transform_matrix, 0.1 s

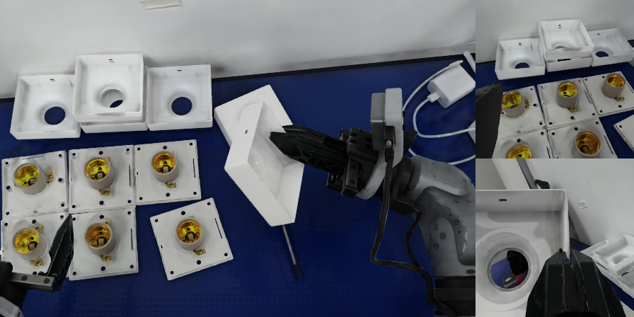R 346 -44 190, 40 90 19, 87 -31 -38, 2. L 295 216 172, 92 -24 -31, -24 -97 2, 80. Camera 107 28 727, 38 -4 -92, -12 -99 0
right matrix: 0.286 0.871 0.399 0.346 -0.321 -0.306 0.897 -0.044 0.903 -0.385 0.192 0.190; gripper: 0.002
left matrix: 0.306 -0.243 0.921 0.295 -0.054 -0.970 -0.238 0.216 0.950 0.023 -0.310 0.172; gripper: 0.080

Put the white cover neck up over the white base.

right matrix: 0.338 0.880 0.334 0.334 -0.463 -0.154 0.873 -0.048 0.819 -0.450 0.355 0.202; gripper: 0.000
left matrix: 0.306 -0.242 0.921 0.295 -0.054 -0.970 -0.237 0.216 0.950 0.023 -0.310 0.172
